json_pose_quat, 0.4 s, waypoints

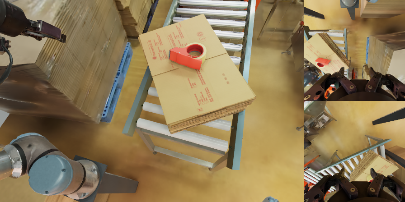R 633 -390 1191, 16 43 -89, -89 45 6, 87. L 372 462 1282, 47 -1 -88, -1 100 -1, 88. Camera 70 -5 1616, 41 26 -87, 29 -95 -15
{"right": {"position": [0.633, -0.390, 1.191], "rotation": [0.187, -0.502, 0.831, 0.148], "gripper": 0.087}, "left": {"position": [0.372, 0.462, 1.282], "rotation": [0.243, -0.004, 0.970, -0.004], "gripper": 0.088}}

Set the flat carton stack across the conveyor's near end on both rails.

{"right": {"position": [0.725, -0.286, 1.062], "rotation": [0.176, -0.679, 0.679, 0.218]}}
